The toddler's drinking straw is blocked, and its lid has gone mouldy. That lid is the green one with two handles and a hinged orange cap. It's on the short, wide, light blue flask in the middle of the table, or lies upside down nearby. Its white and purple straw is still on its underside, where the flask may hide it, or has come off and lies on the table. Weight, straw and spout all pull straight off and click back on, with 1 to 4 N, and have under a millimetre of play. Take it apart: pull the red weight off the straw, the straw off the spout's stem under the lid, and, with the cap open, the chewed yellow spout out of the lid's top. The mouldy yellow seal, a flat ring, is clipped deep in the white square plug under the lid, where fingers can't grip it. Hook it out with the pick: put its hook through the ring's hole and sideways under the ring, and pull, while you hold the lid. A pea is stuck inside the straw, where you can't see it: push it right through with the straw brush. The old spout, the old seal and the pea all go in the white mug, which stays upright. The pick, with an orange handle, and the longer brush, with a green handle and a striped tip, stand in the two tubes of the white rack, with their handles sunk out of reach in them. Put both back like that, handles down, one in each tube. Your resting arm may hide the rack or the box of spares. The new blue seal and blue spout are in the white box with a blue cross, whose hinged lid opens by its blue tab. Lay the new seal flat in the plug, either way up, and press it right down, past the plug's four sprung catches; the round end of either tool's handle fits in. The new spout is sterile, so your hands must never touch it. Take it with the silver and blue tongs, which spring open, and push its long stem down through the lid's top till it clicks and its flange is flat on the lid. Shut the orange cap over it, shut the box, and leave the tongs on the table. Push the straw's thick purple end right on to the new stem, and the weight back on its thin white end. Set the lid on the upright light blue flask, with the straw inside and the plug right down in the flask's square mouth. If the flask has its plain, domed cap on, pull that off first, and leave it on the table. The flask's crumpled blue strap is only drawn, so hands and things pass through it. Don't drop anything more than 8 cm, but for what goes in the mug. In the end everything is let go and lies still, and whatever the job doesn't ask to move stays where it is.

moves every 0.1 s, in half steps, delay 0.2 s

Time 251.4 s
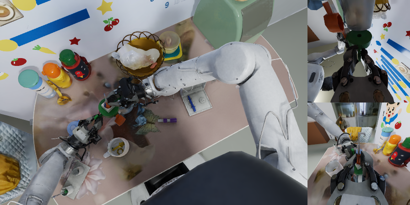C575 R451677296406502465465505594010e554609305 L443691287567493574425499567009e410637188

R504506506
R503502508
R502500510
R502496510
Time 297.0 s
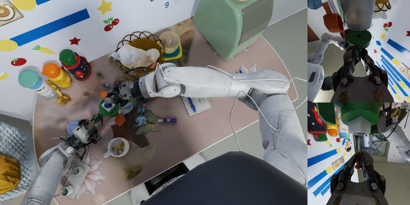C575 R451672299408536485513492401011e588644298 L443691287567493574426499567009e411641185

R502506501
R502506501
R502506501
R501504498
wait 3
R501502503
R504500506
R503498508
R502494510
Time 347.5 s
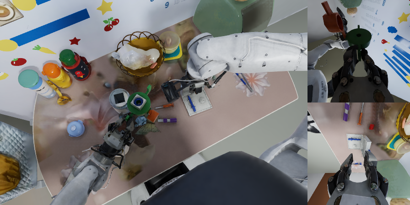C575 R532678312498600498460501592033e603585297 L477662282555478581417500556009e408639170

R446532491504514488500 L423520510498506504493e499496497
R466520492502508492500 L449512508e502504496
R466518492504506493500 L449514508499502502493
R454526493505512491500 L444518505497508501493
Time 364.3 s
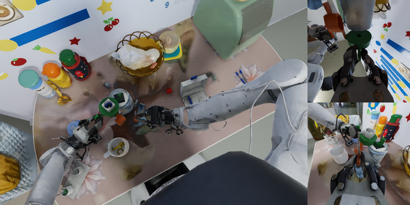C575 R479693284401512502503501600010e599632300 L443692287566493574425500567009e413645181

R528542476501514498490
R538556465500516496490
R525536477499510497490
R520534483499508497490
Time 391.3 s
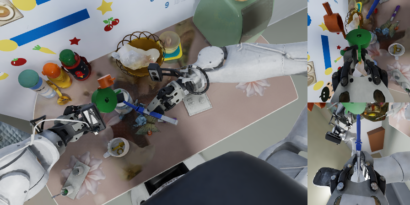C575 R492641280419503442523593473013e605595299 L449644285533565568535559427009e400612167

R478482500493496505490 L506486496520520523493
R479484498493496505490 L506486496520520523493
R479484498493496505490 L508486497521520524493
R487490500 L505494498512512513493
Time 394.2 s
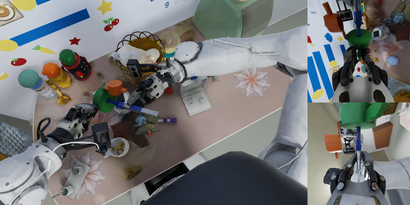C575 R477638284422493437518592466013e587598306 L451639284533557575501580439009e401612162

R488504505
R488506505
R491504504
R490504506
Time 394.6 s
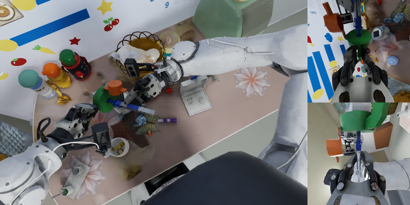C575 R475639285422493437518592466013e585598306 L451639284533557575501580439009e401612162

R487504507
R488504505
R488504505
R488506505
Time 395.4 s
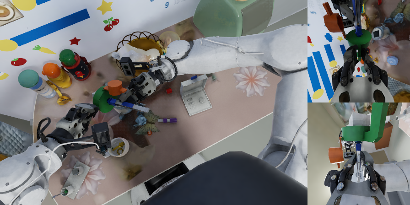C575 R471641287422493437518592466013e580600307 L451639284533557575501580439009e401612162

R491504504
R494502504
hold
hold
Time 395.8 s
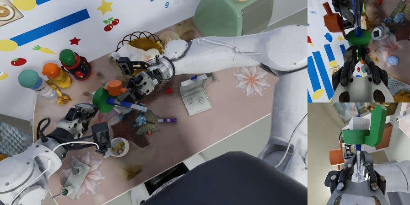C575 R470641288423492437518592466013e579601307 L451639284532557575501580439009e401612162

hold
R496502503
R496502503
R496502503
hold
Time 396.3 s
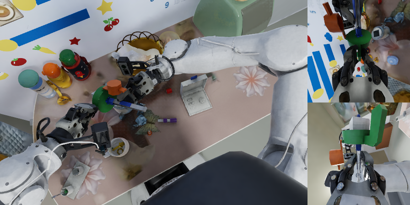C575 R469641288423492437518592466013e578601307 L451639285532557575501580439009e401612162

hold
L503498499
L503498499
L503498499
L503498499
L504498497
R503498499 L503498499
R507498499 L504498500
R507498499500500500514 L504498500
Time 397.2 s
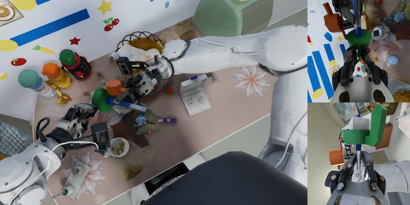C575 R469642288423492437518592466013e578601307 L451639284532557575501579439009e401612162

R504498500502498501507
R503498499502498501505
hold
R504500497
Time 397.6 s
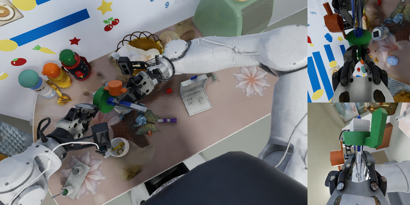C575 R470641288422492437518592466021e578601307 L451639284533557575501579439009e401612162

R504500497
R504498497
R504498497
R504498497
R504498497
R504498497
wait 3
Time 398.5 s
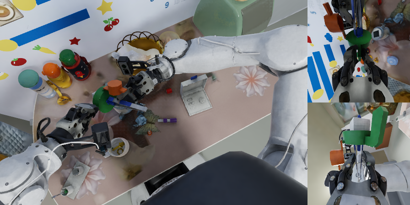C575 R470641288423493437518592467021e579600307 L451639284533557575501579439009e401612162

hold
R512496495
R524492488
R531490487
R537490485503502499500
R539502490510502498500
R540514496515502497500
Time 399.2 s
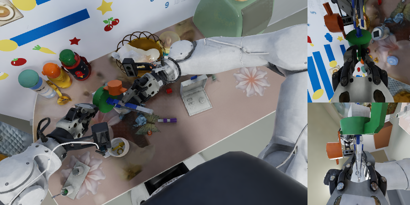C575 R475640285423493437519593467021e584599306 L451639284533557575501579439009e401612162

R534534508525504495500
R530546515532504494500
R528554521534504490500
R525558522536504491500e524494492
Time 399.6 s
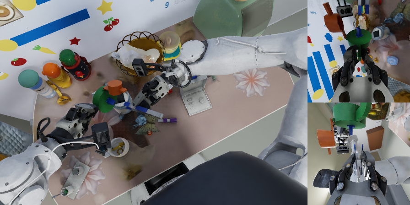C575 R483645285422505438521596481021e591596304 L451639284533557575501579439009e401612162

R521558524536504491500e522496493
R517556524534506490500
R514556525534506490500
R514558525534504490500
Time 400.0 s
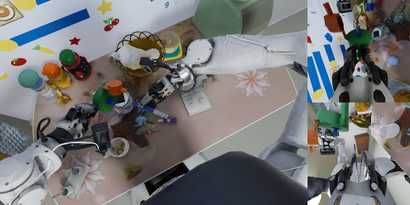C575 R488658290421526444528596505021e595594303 L451639284533557575501579439009e401612162

R509560527535502489500
R507560526536502487500
R504560527536502487500
R503560526534502486500
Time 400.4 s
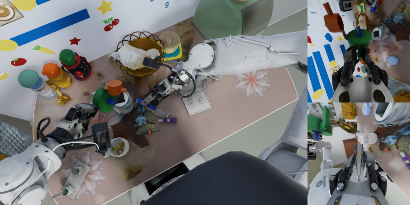C575 R490670295423545456536589529021e594591302 L451639284533557575501579439009e401612162

R501560525534502486500
R501560525534500486500e477498506
R500562527533500483500e472502506
R496562525532500485500
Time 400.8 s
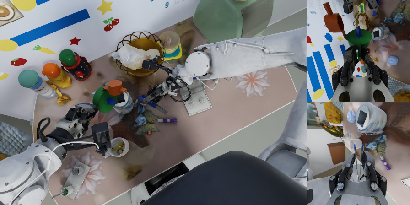C575 R491683302427563472545574549021e590588302 L451639284533557575501579439009e401612162

R498560521532498485500
R501562521531498482500
R501564521531498482500
R501564521533498483500
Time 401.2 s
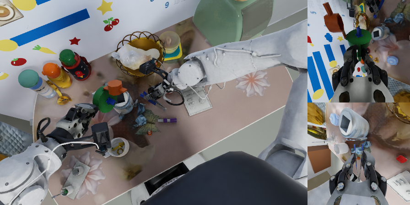C575 R491695309435576489553554565021e582588304 L451639284533557575501579439009e401612162

R503566521533498483500
R503564520531496482500
R503564520531496482500
R503560517529496483500e451538504
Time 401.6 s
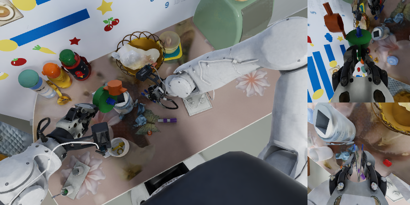C575 R491707314445583509558530576021e571590305 L451639284533557575501579439009e401612162

R502540505516496490500e473530504
R497532501509498496500
R498534508512498495500
R498536504510498494500
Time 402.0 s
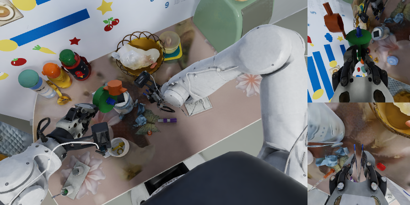C575 R492717318453585522558511581021e563595305 L451639284533557575501579439009e401612162

R499524502506498496500
R498520499
R498520499
R500520500
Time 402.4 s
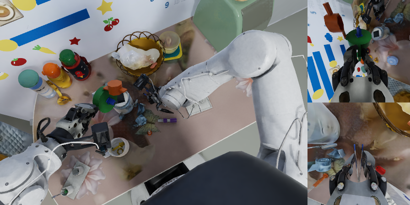C575 R492722319455585527557505582021e558599305 L451639284533557575501579439009e401612162

R500518500503500499500
R500514500
R499514497
R498514499
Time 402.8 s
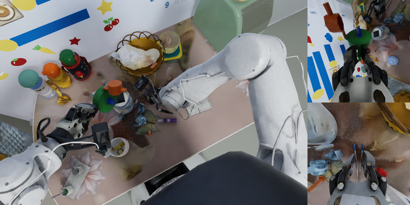C575 R492725319455585528557503582021e557601306 L451639284533557575501579439009e401612162

R496510498
R497506496500500500513
R496502498500500500513
R496502498500500500509
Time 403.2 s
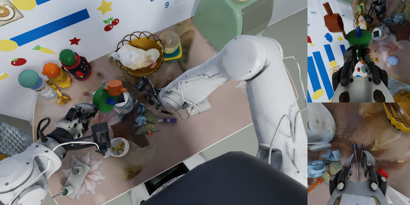C575 R492727319456585528558503582023e557603306 L451639284533557575501579439009e401612162

hold
hold
hold
hold
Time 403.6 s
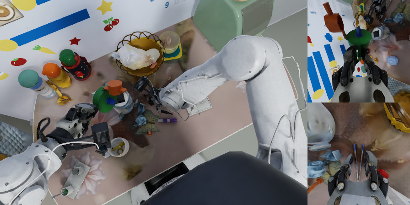C575 R492727319456585528558503582033e556603306 L451639284533557575501579439009e401612162

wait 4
R501470498499498502500 L501504503502500501493
R499440497497496505500 L500508504
R499450502 L504510502
R502450501497498510526 L500518509504498500493
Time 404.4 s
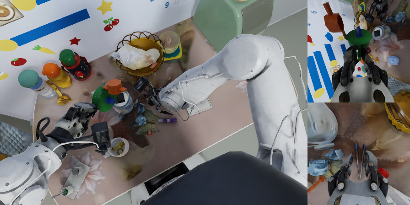C575 R492724318455585527557504582033e558601305 L451639285532556576500580440009e401612162

R504438493493494514526 L494528517508496502493
R502434496495494515517 L498534513505498503493
R505432498495494515500e569468497 L492534516507498504493
R509428496493494519500e580470493 L486534520511496505493
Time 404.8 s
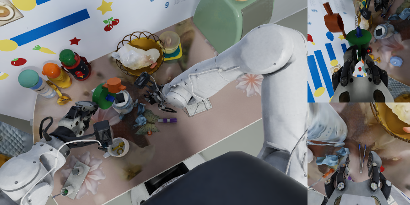C575 R491713317447582522553511584058e565593305 L450642288530553579500583444009e401614163

R506420496492494521500 L483540520510496507493
R505452498495496511500 L492528512
R504452502495498509500 L492528512504500504493
R502438496494496512500 L488530519510500507493
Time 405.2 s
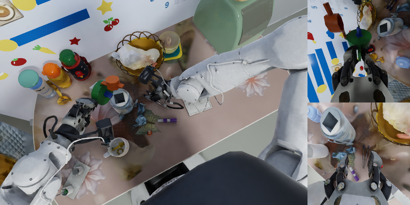C575 R492699316437576515547522586059e578587304 L447648292526549584497587450009e401616164

R497422501495496515500 L488542519507498508493
R499450502498498508500 L495528511
R492452503499500506500e537494489 L503526513504500504493
R487440498496498507500e539492489 L506532519508500506493
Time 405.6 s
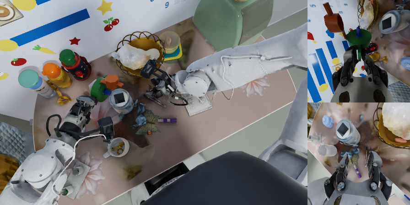C575 R492688315431571511543529586060e586582301 L445653295522545586493589455009e401619165

R477422502495498513500 L509544518507500508493
R484448501498498508500 L506530510
R482452500499498506500 L511528510503500504493
R474440498496498507500 L516532517506498505493
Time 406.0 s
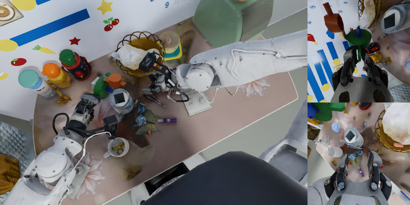C575 R489677315427568508540533585060e592580298 L446658299520541589488591461009e402622169

R469430500498498508500 L522540518504500504493
R479450503 L517530511
R483460503500498504500 L512524508503500504493
R484464501 L512522508
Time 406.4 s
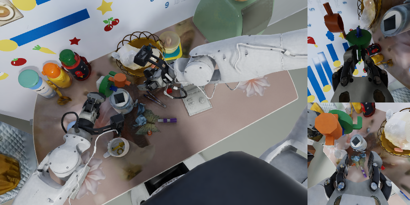C575 R485667315425565506538536585060e594577297 L448663302518538591485592464009e403626172

R481464502498500504500 L514524507501500503493
R484470501e505502498 L510518507
R488476501500498504500e507504499 L512516504501500503493
R490480502 L513514502e507518504
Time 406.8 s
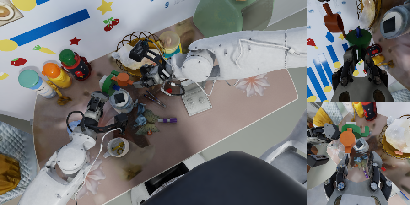C575 R482660315423564505537538585060e594576296 L450666304517537592483592466009e404628175

R495486502 L508512502
R493484501 L505510503500500500493
R493484501 L504508504
R493484501 L505508503502500501493
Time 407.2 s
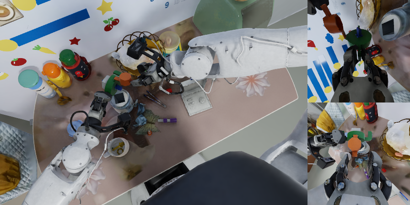C575 R480657315422563504536539585060e594576296 L452668305516536592481593467009e405631176

R496488500 L504508502
R497492501 L503508499
L500504500
L501504498
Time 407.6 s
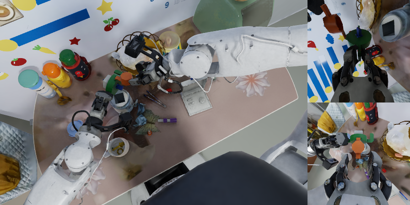C575 R479655315422563504536539585060e594575295 L452669305516535592481593468009e405632177

L503504499
L503504499
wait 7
R487508503497498496500
R478514504495496493500
R478516504496496491500
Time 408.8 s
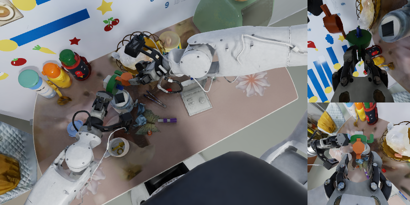C575 R478655315422563504536539585060e593575295 L453670305516535592481593468009e405632177

R486512502496498494500
R488510501
R488512501497498496500
R488514501
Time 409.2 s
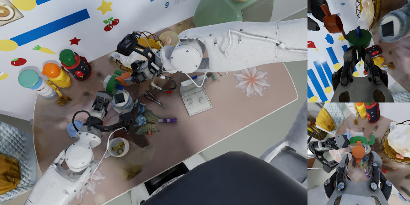C575 R474656316425566501536539585060e587574297 L453670305516535592481593468009e405632177

R488512501
R491514500
R491512500
R494510499499500497494
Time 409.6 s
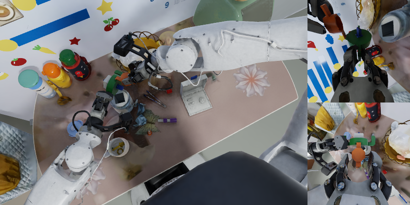C575 R472658316426567500536540585060e584575298 L453670305516535592481593468009e405632177

R498506499498500499494
R500502500500500500488
R502504501500500500488
R502504501500500500488
